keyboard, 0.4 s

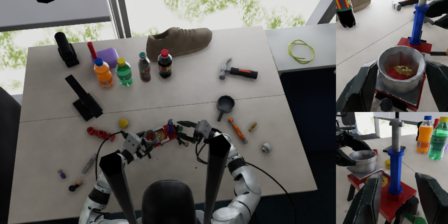R 30 926 391, -94 1 33, 33 0 94, 37. L -79 937 356, 64 27 72, 75 -1 -67, 50. Camera 1047, -1 90 44, 100 1 0

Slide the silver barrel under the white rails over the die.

R> f1 x1 L> x42
